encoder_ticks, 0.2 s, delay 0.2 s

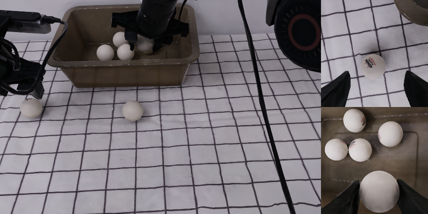R joints 31 136 -118 -1 47 30, 501 13 85, 39 25 -88, 9 -97 -23, 39. L joints -10 102 -60 -4 33 2, 378 231 79, 31 -5 -95, -15 -99 0, 61. Camera -16 -33 443, 69 2 -73, 0 -100 -3
2401,3596,705,2041,2587,2388,39,1935,3206,1362,2002,2426,2071,61

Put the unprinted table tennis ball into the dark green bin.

2417,3675,611,2033,2612,2426,34,1941,3208,1385,1993,2402,2087,62
